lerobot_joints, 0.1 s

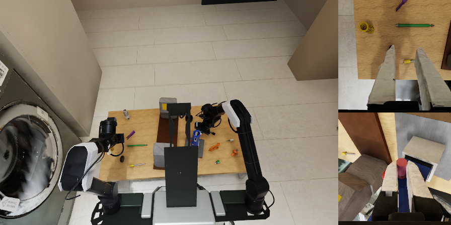R joints 20 121 -86 27 25 30, 360 -110 364, -13 54 -83, -25 -83 -50, 11. L joints -3 56 -29 2 4 -3, 270 327 547, 58 1 -81, 3 -100 0, 25. Camera -189 39 1439, 56 1 -83, -3 -100 -3
{"right_j1.pos": 20.0, "right_j2.pos": 121.2, "right_j3.pos": -86.3, "right_j4.pos": 26.6, "right_j5.pos": 24.5, "right_j6.pos": 29.9, "right_grip.pos": 11, "left_j1.pos": -3.4, "left_j2.pos": 55.5, "left_j3.pos": -29.2, "left_j4.pos": 2.0, "left_j5.pos": 3.6, "left_j6.pos": -2.8, "left_grip.pos": 25}

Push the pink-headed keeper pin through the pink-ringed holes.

{"right_j1.pos": 20.5, "right_j2.pos": 120.9, "right_j3.pos": -84.8, "right_j4.pos": 26.3, "right_j5.pos": 24.7, "right_j6.pos": 30.1, "right_grip.pos": 0, "left_j1.pos": -3.4, "left_j2.pos": 55.5, "left_j3.pos": -29.2, "left_j4.pos": 2.0, "left_j5.pos": 3.6, "left_j6.pos": -2.8, "left_grip.pos": 24}
